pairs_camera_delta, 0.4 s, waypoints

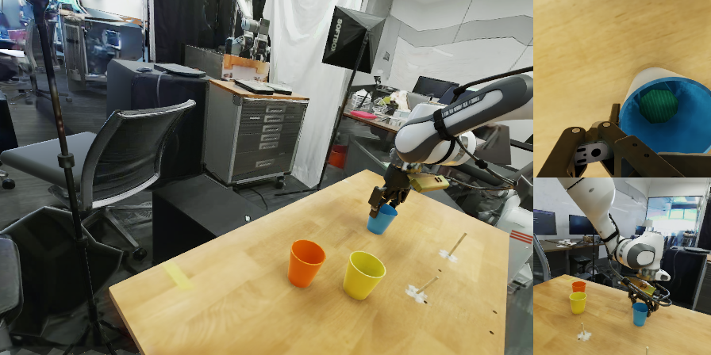R 359 116 814, -19 88 44, -87 6 -49, 77. Camera 452, 19 -88 -44

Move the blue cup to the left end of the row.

position x=+4 y=-6 z=-10 rotation rx=-0.1 ry=+0.0 rz=-0.1 grip=-40
